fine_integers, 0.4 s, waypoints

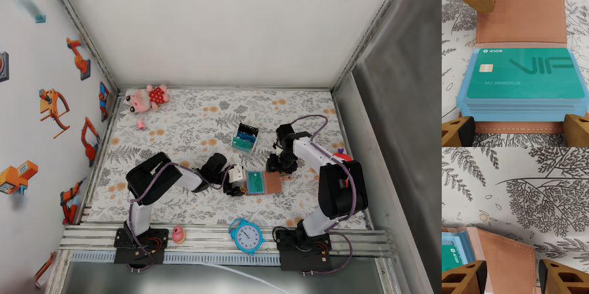R 268 -224 43, -4 15 -99, -2 -99 -15, 40. L 230 -92 13, 6 -85 -52, -100 -7 0, 66. Camera -118 -12 946, 48 2 -87, 2 -100 -1
26774,-22441,4340,-29906,334,553,4036,22976,-9244,1304,16600,-15503,9332,6605

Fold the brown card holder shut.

27045,-19861,7317,-28876,264,163,3968,22980,-9248,1318,16596,-15506,9332,6584
